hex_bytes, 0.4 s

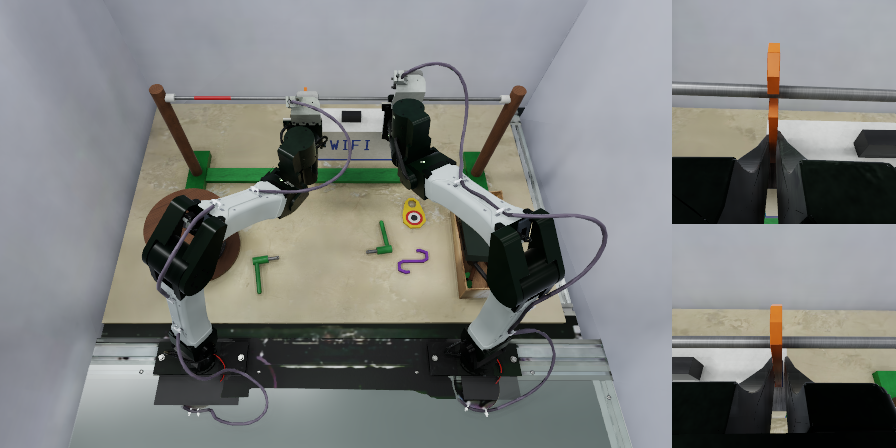R 141 700 671, 0 18 98, 100 -2 0, 6. L -60 710 669, 0 -4 100, 100 -1 0, 6. Camera 957, 1 88 48, 100 -1 0

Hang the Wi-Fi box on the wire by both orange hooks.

7FB8068037F47FD802FFF7FC7FF7F97F88077FFFFF
